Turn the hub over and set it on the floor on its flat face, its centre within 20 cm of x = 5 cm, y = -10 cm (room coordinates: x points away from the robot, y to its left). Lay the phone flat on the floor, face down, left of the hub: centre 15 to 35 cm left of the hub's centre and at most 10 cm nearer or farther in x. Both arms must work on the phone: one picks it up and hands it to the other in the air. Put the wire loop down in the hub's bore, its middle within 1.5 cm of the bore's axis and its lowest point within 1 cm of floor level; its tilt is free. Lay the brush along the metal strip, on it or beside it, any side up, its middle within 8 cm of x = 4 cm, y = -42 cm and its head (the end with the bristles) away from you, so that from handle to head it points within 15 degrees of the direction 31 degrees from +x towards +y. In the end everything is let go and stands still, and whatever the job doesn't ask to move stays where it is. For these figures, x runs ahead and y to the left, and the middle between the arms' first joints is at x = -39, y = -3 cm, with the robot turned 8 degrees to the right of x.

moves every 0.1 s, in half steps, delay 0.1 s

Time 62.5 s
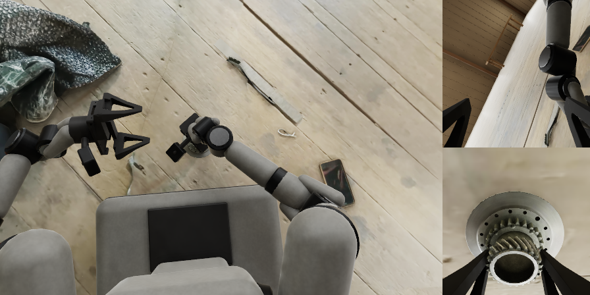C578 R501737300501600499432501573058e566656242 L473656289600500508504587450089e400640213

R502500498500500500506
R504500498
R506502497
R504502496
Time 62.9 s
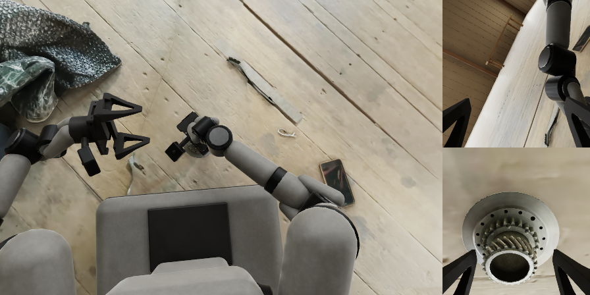C578 R500737300500600500432500573074e566656242 L473656289600500508504587450089e400640213

R502488496
R504476494
R514442497498504498500
R528422498498508496500
R562432503498524496517
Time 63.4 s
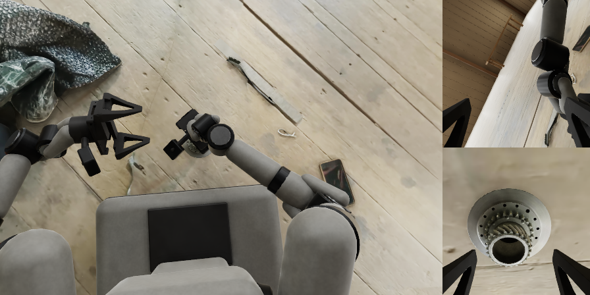C578 R500728300499600501434499575074e569654242 L473656289600500508504587450089e400640213

R594456504498538496517e563460487
R620490500496546496510e566462477
R621508496494544496500
R612508501496546498500
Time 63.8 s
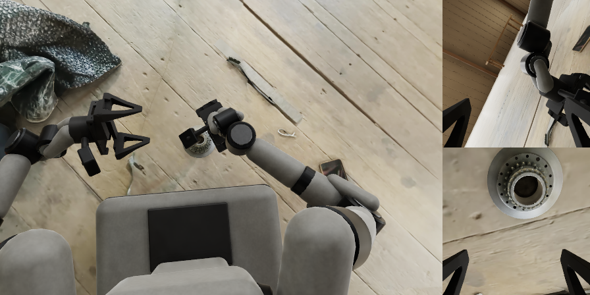C578 R517719303499600501455499589089e580648240 L473656289600500508504587450089e400640213

R606516485494546500500
R604522475492546499500
R606520477494546498500
R601518472494546500500
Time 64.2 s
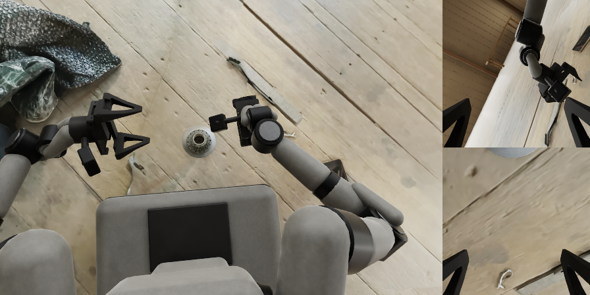C578 R538719306500600502487498599089e587645234 L473656289600500508504587450089e400640213

R597518464494546500500
R596520458492544499500
R594520454492544501500
R591520447494546501500
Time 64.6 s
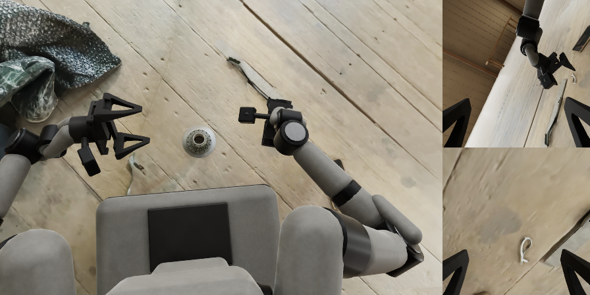C578 R557719304500600503520497598089e593643227 L473656289600500508504587450089e400640213

R589520441492546499500
R582524431492544501500e516496447
R582520429492544501500
R581520420492544499500
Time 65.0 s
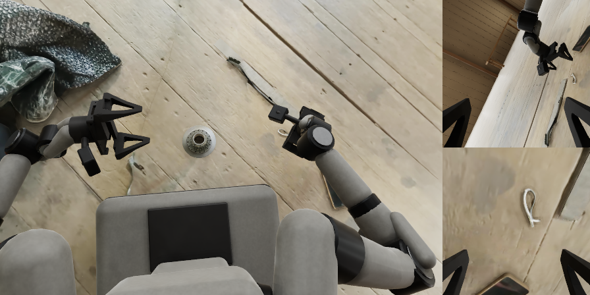C578 R576720298500600503551497586089e596642218 L473656289600500508504587450089e400640213

R575524416492544501500
R570526409492544503500
R568524407492546505500
R566524405492546505500
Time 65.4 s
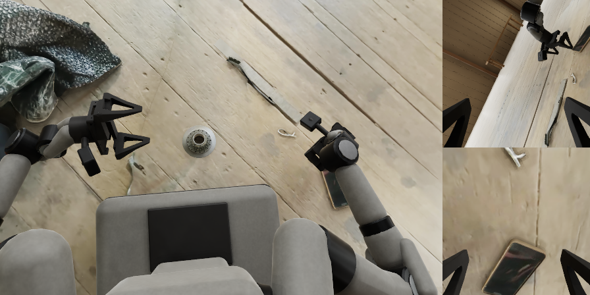C578 R594720287502600504576496565089e595645206 L473656289600500508504587450089e400640213

R566524407492546505500
R568528411494546505500
R565528417494544505500
R542546433494532505500
